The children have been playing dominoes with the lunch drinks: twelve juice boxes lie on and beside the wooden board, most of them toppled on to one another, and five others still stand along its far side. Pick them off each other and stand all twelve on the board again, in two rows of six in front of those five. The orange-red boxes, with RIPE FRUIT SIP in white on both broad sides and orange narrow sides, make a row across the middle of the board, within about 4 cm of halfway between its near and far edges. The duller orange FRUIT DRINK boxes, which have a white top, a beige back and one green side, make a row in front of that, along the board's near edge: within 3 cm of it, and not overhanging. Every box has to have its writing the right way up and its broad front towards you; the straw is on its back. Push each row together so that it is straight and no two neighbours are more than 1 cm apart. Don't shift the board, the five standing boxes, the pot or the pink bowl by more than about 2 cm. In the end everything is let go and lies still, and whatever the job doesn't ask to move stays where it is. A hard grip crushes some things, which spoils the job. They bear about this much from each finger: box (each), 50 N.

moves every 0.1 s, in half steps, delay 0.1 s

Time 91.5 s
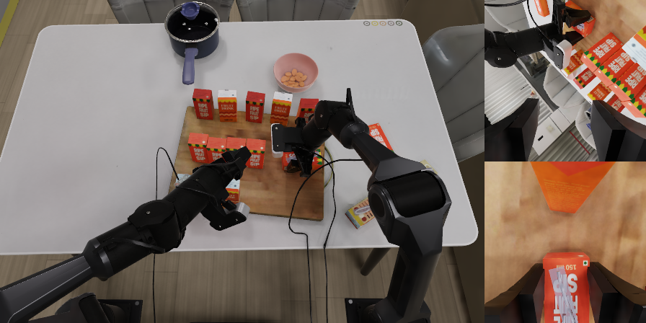C565 R527707346471596502498497600040 L493656324547548574431572497053

R497408507524500509494 L505500507
R498422506518504507494 L503500505
R499444502510506503494 L505500504
R501434486499526502505 L503500503
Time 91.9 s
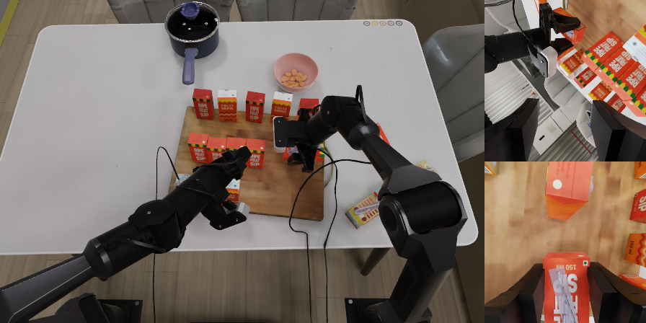C565 R526697347468594511499488599040 L493656324547548574430572498053

R503410471493544499500
R488380467487574510500 L500496503
R473362470484596523500 L500496503
R441374478473606540500
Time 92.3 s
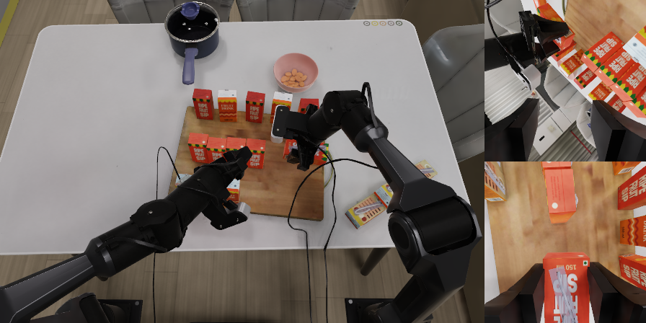C565 R525683342471595514527494596040 L493656325547548574430571498053

R415390485466606555500
R392414503457598566500
R381428517454594573500
R376438538448586576500
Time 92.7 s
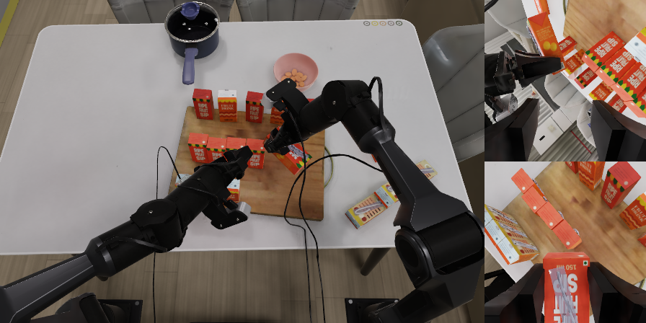C565 R512667340456589516573525564041 L493656325547548574430572498053

R375446556446582580500
R394454561455568572500
R415458557464556561500
R451464538480532538500 L493502502499498502500
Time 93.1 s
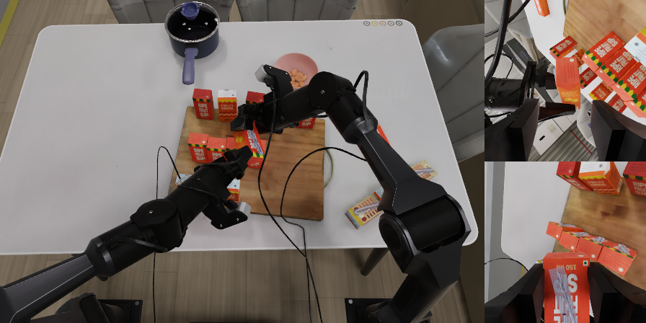C565 R494664346435574515576564516041 L493656325547548574430572498053

R476468520494516521500 L488504506499496502500
R490466512503508513500 L488502506
R492466509504504511500 L492502504
R492466509506504512500 L493502502
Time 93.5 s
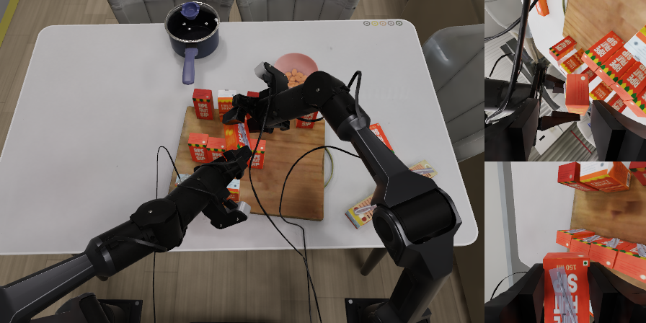C565 R491664349431571515572570504041 L493656325547548574430571498053

R492464509506504512500 L493502502
R491466508504504511500 L493502502
R491466508505504509500 L493502502
R492470509505504509500 L493502502
